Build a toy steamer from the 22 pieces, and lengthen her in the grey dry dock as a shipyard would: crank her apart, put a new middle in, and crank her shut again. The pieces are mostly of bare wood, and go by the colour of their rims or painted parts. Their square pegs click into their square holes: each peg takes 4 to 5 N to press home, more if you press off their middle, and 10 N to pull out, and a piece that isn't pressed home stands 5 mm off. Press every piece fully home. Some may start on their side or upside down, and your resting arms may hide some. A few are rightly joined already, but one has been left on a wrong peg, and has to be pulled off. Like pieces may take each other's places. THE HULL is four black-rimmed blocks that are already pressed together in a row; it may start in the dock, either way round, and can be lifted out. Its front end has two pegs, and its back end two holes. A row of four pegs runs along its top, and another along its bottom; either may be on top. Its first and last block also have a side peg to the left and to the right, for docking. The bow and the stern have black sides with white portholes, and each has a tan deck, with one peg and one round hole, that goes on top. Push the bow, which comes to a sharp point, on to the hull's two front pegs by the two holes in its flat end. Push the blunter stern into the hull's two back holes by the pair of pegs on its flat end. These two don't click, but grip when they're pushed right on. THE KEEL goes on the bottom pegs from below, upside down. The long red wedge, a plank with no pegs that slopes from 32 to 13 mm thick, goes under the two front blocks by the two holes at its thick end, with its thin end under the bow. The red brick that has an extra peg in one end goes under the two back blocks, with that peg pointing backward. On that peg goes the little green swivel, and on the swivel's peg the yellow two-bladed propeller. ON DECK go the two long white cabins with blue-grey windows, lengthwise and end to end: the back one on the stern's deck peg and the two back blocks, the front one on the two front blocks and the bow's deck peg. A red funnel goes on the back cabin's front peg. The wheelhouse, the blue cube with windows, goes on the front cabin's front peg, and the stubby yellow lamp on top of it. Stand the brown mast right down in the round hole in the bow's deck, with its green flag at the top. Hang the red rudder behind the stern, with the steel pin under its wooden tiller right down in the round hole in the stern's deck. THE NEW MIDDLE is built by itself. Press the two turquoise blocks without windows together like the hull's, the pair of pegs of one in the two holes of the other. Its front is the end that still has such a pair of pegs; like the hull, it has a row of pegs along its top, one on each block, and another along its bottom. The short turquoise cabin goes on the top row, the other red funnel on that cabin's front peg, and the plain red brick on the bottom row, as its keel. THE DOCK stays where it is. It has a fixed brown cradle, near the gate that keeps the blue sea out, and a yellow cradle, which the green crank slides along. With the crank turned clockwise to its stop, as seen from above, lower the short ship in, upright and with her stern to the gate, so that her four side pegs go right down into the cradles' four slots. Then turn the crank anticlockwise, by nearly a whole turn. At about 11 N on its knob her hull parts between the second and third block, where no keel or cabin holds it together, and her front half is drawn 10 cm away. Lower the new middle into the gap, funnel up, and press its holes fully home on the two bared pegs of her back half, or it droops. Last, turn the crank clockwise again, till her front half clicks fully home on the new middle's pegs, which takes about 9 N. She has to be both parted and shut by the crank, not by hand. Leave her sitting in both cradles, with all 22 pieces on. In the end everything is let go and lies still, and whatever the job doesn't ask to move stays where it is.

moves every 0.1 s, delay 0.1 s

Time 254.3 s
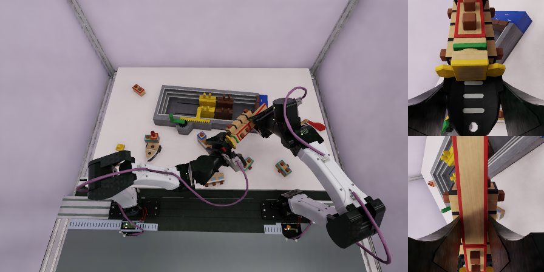C561 R540685366479565573552570452031 L517691349565505576549573453063

R496502496
R495502495499497501490
R494502494499497501490
R494503494498497501490
R494503494498497501490
